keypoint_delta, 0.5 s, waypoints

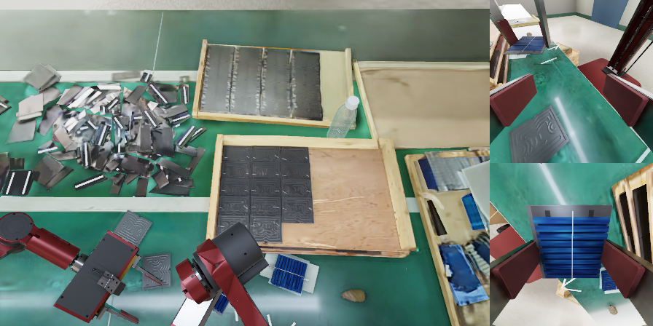R -71 713 29, 0 100 0, 49 0 87, 66. L -219 713 14, 77 47 -42, -48 0 -88, 79. Camera 804, -1 91 42, 100 1 0

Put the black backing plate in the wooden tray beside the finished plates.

R505495503503501506497501494 L498496500503500503499500495
